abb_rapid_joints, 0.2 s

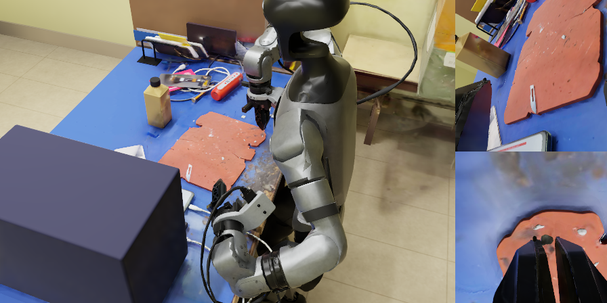R joints -75 -78 78 -52 -4 3 72, 125 -117 47, -14 4 -99, 26 97 1, 6. L joints 29 42 20 -1 -30 -78 -74, 112 159 85, 36 -92 -14, -58 -11 -81, 56. Camera -111 747 783, 26 -68 -68, -93 -36 0
T_ROB_R: MoveAbsJ [-74.8,-78.0,78.3,-51.9,-4.1,3.4,72.4], vmax, fine, tool0;
T_ROB_R: g_MoveTo 5.6;
T_ROB_L: MoveAbsJ [28.8,42.1,19.9,-0.8,-29.8,-78.3,-74.4], vmax, fine, tool0;
T_ROB_L: g_MoveTo 56.2;

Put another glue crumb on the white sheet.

T_ROB_R: MoveAbsJ [-75.5,-77.8,77.6,-51.7,-2.7,4.3,72.7], vmax, fine, tool0;
T_ROB_R: g_MoveTo 0.0;
T_ROB_L: g_MoveTo 55.1;
